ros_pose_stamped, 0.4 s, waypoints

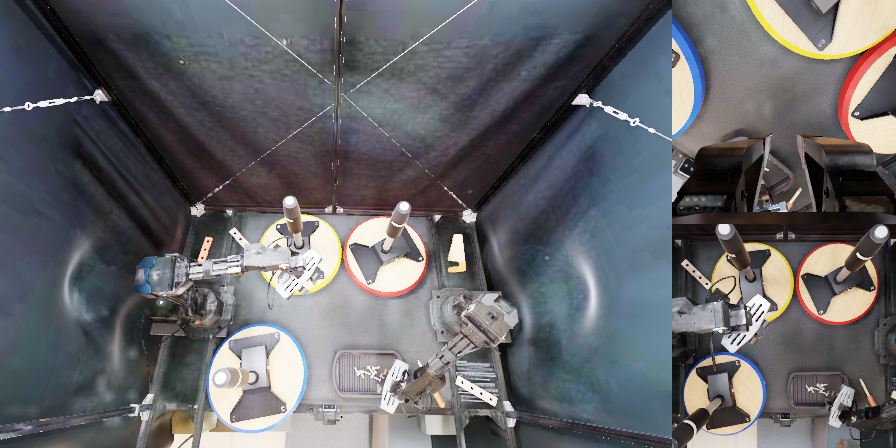R -228 -175 22, 8 20 -98, 91 -41 -1, 19. L 32 70 274, -5 -23 -97, 78 -62 11, 19. Camera -217 9 1240, 43 -1 -90, 2 -100 2
right_pose: {position: {x: -0.2279, y: -0.1746, z: 0.0217}, orientation: {x: -0.834, y: -0.541, z: -0.089, w: 0.065}}
right_gripper: {position: 0.0185}
left_pose: {position: {x: 0.0325, y: 0.0704, z: 0.2739}, orientation: {x: 0.896, y: 0.428, z: -0.074, w: 0.095}}
left_gripper: {position: 0.0189}

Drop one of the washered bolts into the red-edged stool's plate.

right_pose: {position: {x: -0.2258, y: -0.1759, z: 0.0147}, orientation: {x: -0.836, y: -0.537, z: -0.090, w: 0.064}}
right_gripper: {position: 0.0190}
left_pose: {position: {x: 0.0325, y: 0.0700, z: 0.2732}, orientation: {x: 0.898, y: 0.425, z: -0.072, w: 0.093}}
left_gripper: {position: 0.0188}
